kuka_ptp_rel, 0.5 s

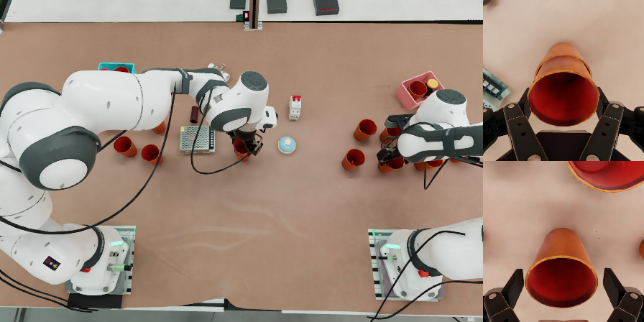R joints 18 -6 -15 -165 -4 148 2, 298 -505 60, -18 -1 -98, 7 -100 0, 88. L joints -31 29 -24 -108 11 125 -21, 340 43 100, -12 9 -99, -64 -77 1, 69. Camera -39 29 1061, 32 2 -95, 1 -100 -1

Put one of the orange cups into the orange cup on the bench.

R: PTP_REL {A1 0.00, A2 -0.42, A3 -0.04, A4 -0.02, A5 0.00, A6 0.00, A7 0.00}
R: GRIP(88.6)
L: PTP_REL {A1 -0.30, A2 1.44, A3 0.37, A4 0.07, A5 0.59, A6 1.19, A7 -0.32}
L: GRIP(28.7)
